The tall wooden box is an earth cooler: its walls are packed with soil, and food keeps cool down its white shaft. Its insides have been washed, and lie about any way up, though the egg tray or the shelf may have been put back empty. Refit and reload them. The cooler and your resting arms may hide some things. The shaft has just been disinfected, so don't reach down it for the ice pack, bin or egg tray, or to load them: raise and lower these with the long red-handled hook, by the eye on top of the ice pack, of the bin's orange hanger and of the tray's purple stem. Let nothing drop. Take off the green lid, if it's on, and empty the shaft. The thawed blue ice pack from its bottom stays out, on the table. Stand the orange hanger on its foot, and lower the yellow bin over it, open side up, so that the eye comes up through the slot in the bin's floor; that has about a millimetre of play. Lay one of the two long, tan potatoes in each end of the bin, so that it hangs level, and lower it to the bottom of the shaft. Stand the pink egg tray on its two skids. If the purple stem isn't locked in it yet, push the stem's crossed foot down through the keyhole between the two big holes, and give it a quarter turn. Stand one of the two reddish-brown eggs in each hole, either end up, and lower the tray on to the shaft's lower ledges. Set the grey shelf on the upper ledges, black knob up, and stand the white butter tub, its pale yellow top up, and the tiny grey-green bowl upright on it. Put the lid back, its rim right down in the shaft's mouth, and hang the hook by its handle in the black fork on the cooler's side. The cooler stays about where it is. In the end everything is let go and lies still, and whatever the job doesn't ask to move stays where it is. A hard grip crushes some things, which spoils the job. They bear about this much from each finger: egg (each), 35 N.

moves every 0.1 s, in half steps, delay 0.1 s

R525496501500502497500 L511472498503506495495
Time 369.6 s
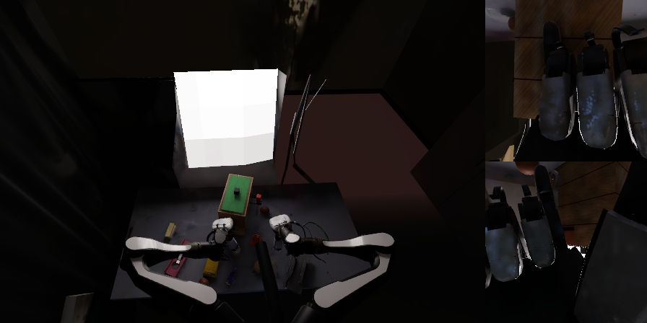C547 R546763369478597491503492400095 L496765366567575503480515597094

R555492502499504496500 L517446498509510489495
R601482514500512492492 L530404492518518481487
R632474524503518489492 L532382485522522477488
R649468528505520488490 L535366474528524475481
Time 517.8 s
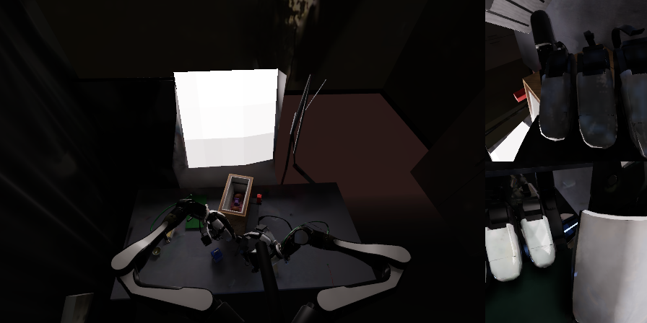C547 R511735349434542562540450577061 L493736356589499455523587544051

R503502497
hold
hold
hold
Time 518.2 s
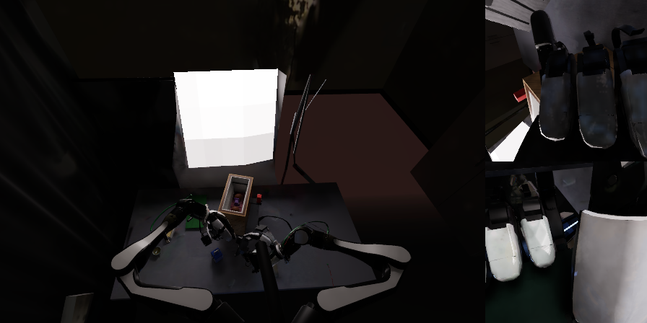C547 R511735348434543562539450577061 L493736356589499455523587544051

hold
L525496489503500500500
L549490477504500499500
L557488468503504497500
L551492467503504497500
L528500480
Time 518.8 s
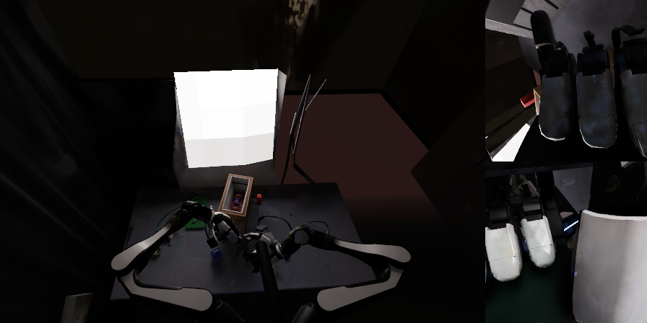C547 R511736348434543562539450577061 L500735353590500457522586546051

L513498488
L503498495500502500460
L502498496500502500460
L503498497500502500462
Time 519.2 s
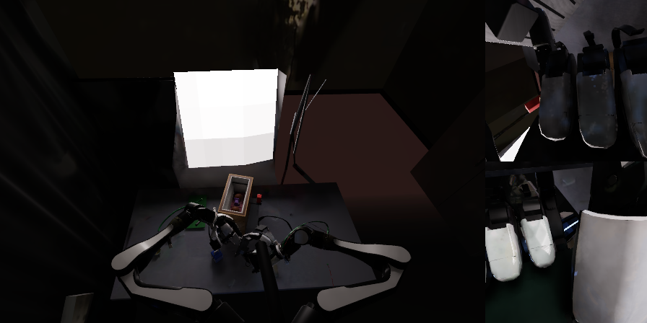C547 R511735348434543562539449577061 L503735351590501456522586546031

L501498499499500499480
L501498499499500499485
L501500499500500500485
L501498499500500500485
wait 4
R501502499500500500527
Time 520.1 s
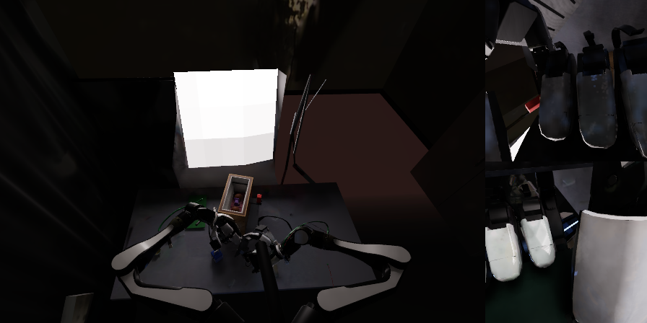C547 R511735348434542562539449577061 L503735351590501456522586547019

R501502499499500499527
R519480483499502499523 L508476517513510502490
R537460467497502500513 L514452536525518504490
R564460499487532504500 L522410561544522507490
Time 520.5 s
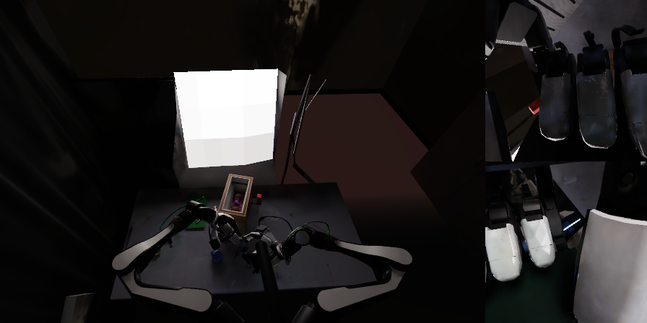C547 R513733346434543561539450577074 L503733352587506451522584550019

R583468541478564506500 L523386573557524513490
R597478566475580509495 L511386587564520520490
R600482569474584513495 L499402592565518528490
R603492558468584515491 L485444600559516539490
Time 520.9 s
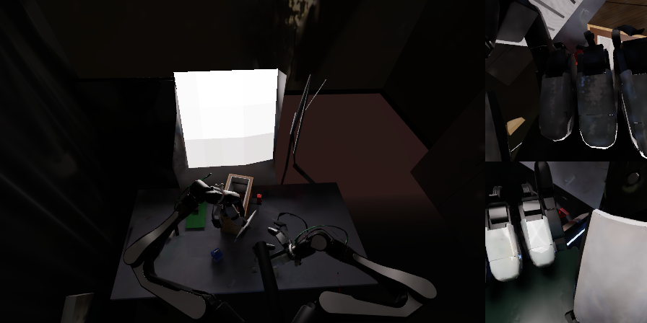C547 R528728353461553575570464562076 L504715367577537448523561576019

R602494548469582517493 L476476605554514545490
R598496546470580524491 L470512605548516554490
R591494547474580528494 L469532603545518556490
R598504552471582531494 L478546595541516557490
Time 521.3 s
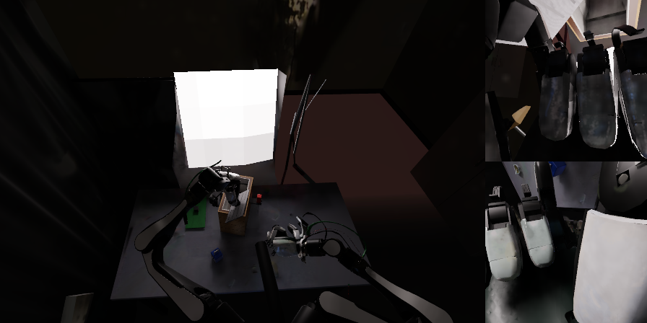C547 R546728362494568573597487520068 L496713388550578463515534593019

R600504558476582530500 L484550587542516559490
R600518558476584530500 L499554574545516556490
R597520563482582527500 L511558563548516551490
R603538555479584524500 L529556544532514533490
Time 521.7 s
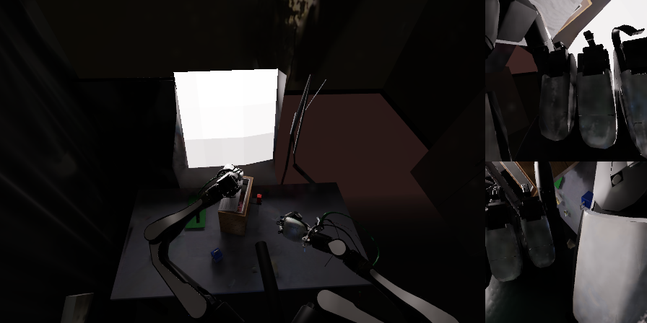C547 R565729373514582556593508465065 L491722406512599490513508599019

R606548552481586520500 L536554535515510516490
R614554534485584513500 L527532527505504506490
R618558520487584509500 L510514520
R600544510493564498500 L502502511
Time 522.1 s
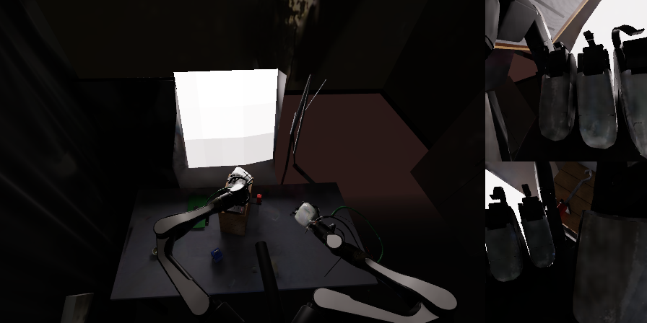C547 R586738381527591531555512418065 L497731411501600499519500598019

R574534501494548500500 L497500508
R538518498496524498500 L495500507
R511508498499506499500 L495500507
L494498505
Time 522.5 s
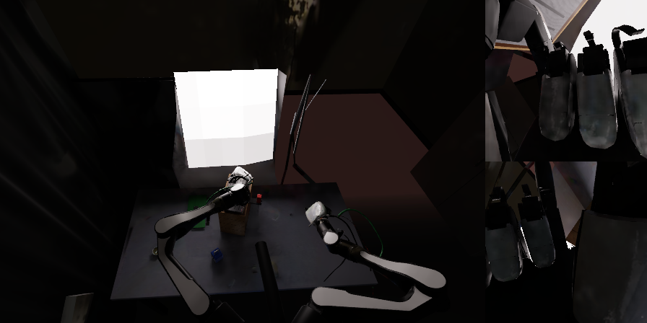C547 R598744381534592519530509405065 L497731412501600500519500598019

L496498504
hold
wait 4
L503506506
L507510510499500501490
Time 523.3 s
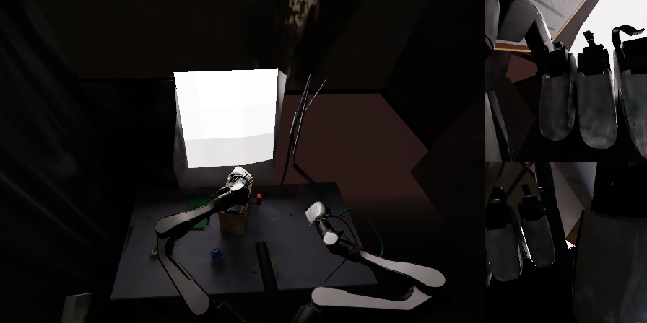C547 R598744381534592520530509405065 L496731413501600500518499598019

L508512509
L510510508
L508512503
L503516500
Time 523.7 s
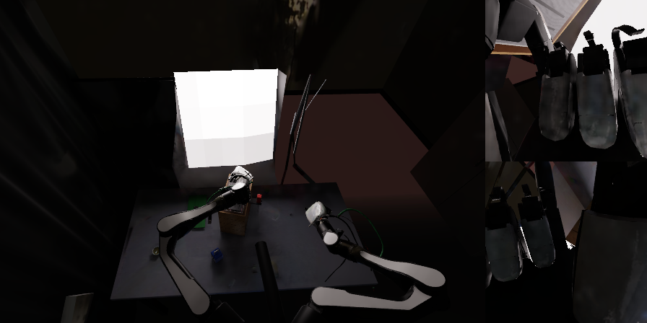C547 R598744381534592520531509405065 L497732414500600500518500598019

L501536499
L500550497
L500552497
L502548496
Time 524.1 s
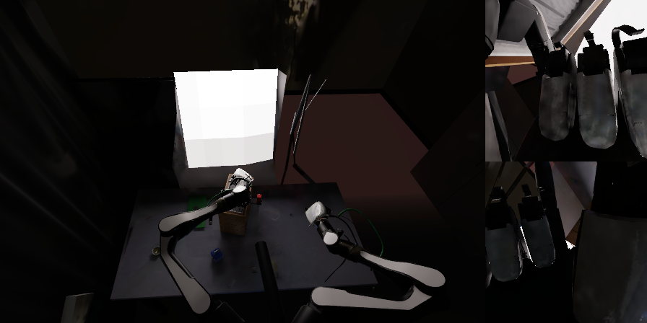C547 R598744381534592520531509405065 L497739415500600500518500598019

L501526499
L500510500
hold
hold
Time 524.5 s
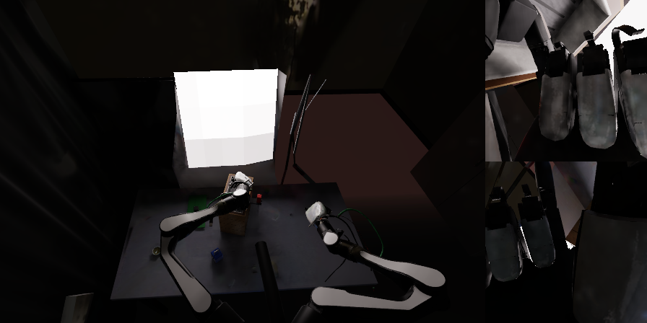C547 R598744381534592520531509405065 L497743415500600500518500598019

L500504497499500501528
L500506497499500501528
L497476494500500500520
L496444493499498499513
L463424474502496493517
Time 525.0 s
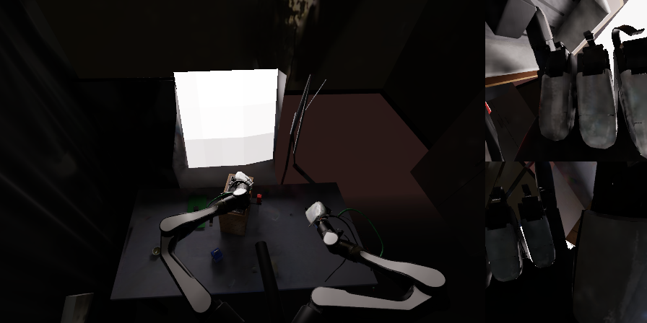C547 R598744381534592520531509405065 L497741414500600499519501598033

L429422457505494488515
L386446439504488483520
L362464433504484483516
L354502421502476485518
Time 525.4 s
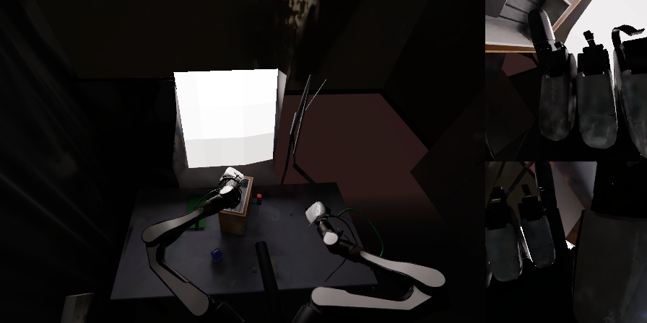C547 R598744381534592520531509405065 L486727407508600504516495599047

L356530414499470484514
L363556411498466489512
L369568414498464491509
L373580418496464496507
